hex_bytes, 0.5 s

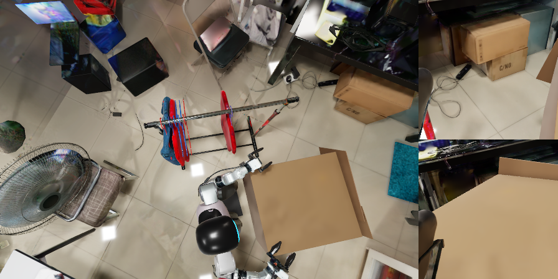R 372 1051 -343, 66 -1 75, 74 16 -65, 75. L 297 1068 105, 85 9 52, 52 1 -85, 75. Camera 1222, 0 98 18, 100 0 0

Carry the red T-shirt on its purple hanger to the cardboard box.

9D47CB52FAB597C85000086D4C082AC627ED780000
